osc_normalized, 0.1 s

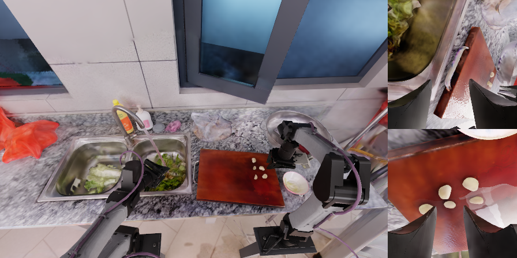R 288 -325 91, -9 -2 -100, -95 31 7, 35. L 267 190 109, 75 -36 -55, 34 -50 80, 49. Camera -88 65 802, 66 -3 -75, -5 -100 -1

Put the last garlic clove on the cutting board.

[-0.037, -0.148, 0.025, -0.028, 0.015, -0.108, 0.21, 0.000, 0.000, 0.000, 0.000, 0.000, 0.000, -0.15]
